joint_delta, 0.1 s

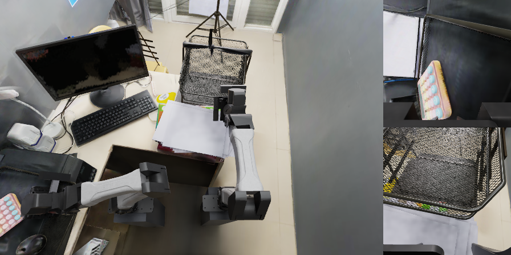R joints -1 72 72 -42 -1 -1, 334 -213 217, 73 0 -68, 0 -100 0, 74. L joints 102 46 39 -23 18 90, -52 509 204, 13 87 -47, 10 -49 -87, 28. Camera -121 -48 984, 46 -2 -89, -2 -100 1

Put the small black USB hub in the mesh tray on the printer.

L500499504499501500502
